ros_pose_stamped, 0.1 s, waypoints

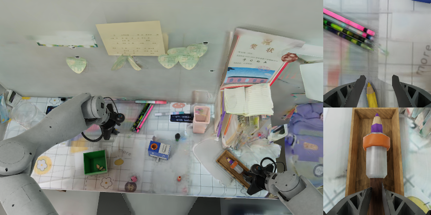R 306 -358 31, 33 37 -87, 75 -66 0, 15. L 473 180 81, 6 -25 -97, -100 -2 -6, 38. Camera 66 -32 1227, 41 2 -91, 4 -100 -1
right_pose: {position: {x: 0.3065, y: -0.3579, z: 0.0307}, orientation: {x: -0.882, y: -0.396, z: -0.234, w: 0.104}}
right_gripper: {position: 0.0148}
left_pose: {position: {x: 0.4732, y: 0.1804, z: 0.0805}, orientation: {x: 0.704, y: -0.698, z: 0.110, w: 0.067}}
left_gripper: {position: 0.0381}

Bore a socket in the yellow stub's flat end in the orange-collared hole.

right_pose: {position: {x: 0.3038, y: -0.3586, z: 0.0270}, orientation: {x: -0.885, y: -0.391, z: -0.230, w: 0.104}}
right_gripper: {position: 0.0000}
left_pose: {position: {x: 0.4740, y: 0.2023, z: 0.0734}, orientation: {x: 0.721, y: -0.679, z: 0.115, w: 0.080}}
left_gripper: {position: 0.0385}
